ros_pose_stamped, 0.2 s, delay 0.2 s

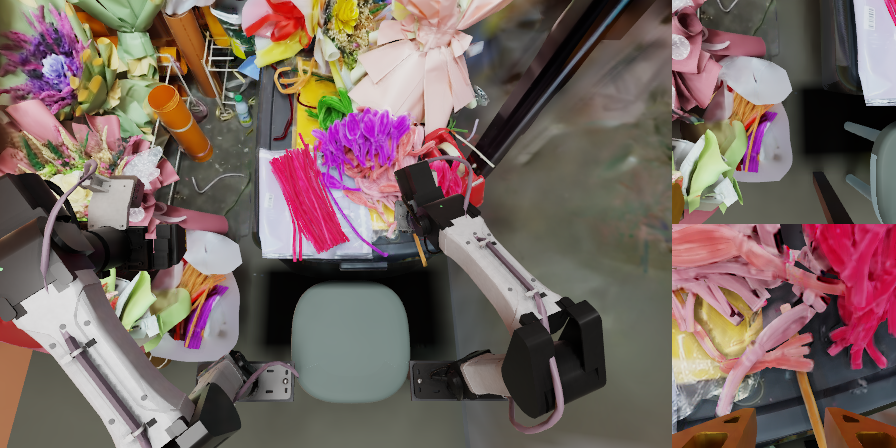R 343 -141 114, 40 -10 -91, -7 -99 7, 28. L 225 345 311, 43 -1 -90, -1 -100 0, 94. Camera 43 42 869, 35 -1 -94, 0 -100 1
right_pose: {position: {x: 0.3425, y: -0.1409, z: 0.1141}, orientation: {x: 0.978, y: -0.026, z: 0.204, w: 0.043}}
right_gripper: {position: 0.0278}
left_pose: {position: {x: 0.2250, y: 0.3454, z: 0.3113}, orientation: {x: 0.975, y: -0.004, z: 0.222, w: 0.003}}
left_gripper: {position: 0.0940}

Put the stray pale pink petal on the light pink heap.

right_pose: {position: {x: 0.3333, y: -0.0986, z: 0.0705}, orientation: {x: 0.970, y: -0.221, z: 0.097, w: 0.026}}
right_gripper: {position: 0.0286}
left_pose: {position: {x: 0.2250, y: 0.3453, z: 0.3114}, orientation: {x: 0.975, y: -0.004, z: 0.222, w: 0.003}}
